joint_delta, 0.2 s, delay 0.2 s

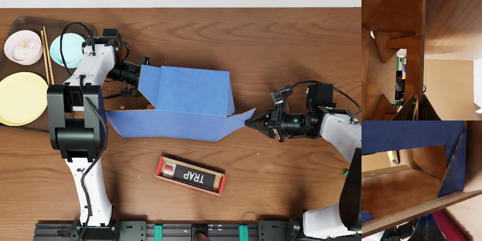R joints -5 95 45 -30 -64 14, 288 -132 114, 18 88 -43, -14 -41 -90, 0. L joints -2 128 96 -65 62 -82, 403 95 116, -8 -87 -48, 100 -9 0, 3. Camera 18 52 908, 33 1 -94, 0 -100 -1

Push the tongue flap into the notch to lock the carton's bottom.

R570607564661424602500 L496520508499449504497
